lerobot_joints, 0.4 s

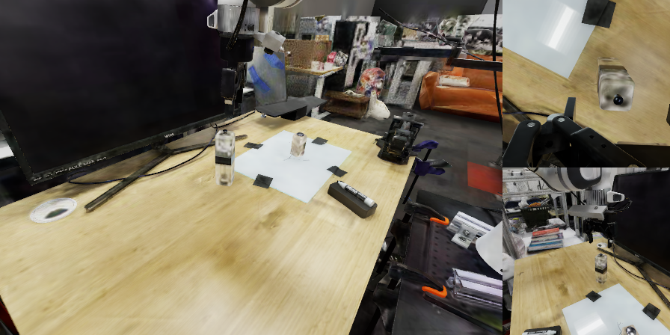R joints -1 23 13 -97 -5 121 -12, 656 122 217, 2 1 -100, -41 91 0, 88. Camera 281 606 416, 46 -72 -52, -82 -57 5
{"j1.pos": -1.2, "j2.pos": 22.5, "j3.pos": 13.4, "j4.pos": -97.0, "j5.pos": -5.5, "j6.pos": 121.2, "j7.pos": -11.7, "grip.pos": 100}

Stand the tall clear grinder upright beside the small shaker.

{"j1.pos": 0.2, "j2.pos": 26.9, "j3.pos": 13.3, "j4.pos": -91.3, "j5.pos": -6.4, "j6.pos": 118.2, "j7.pos": -11.0, "grip.pos": 100}
